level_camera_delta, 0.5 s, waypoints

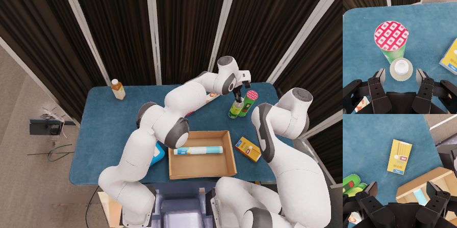R 454 903 382, 0 100 0, -45 0 -89, 85. L 395 978 637, 46 89 -3, -6 0 -100, 56. Camera 1205, -1 88 47, 100 1 0

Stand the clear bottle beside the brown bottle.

R500500500 L517527496500500500500
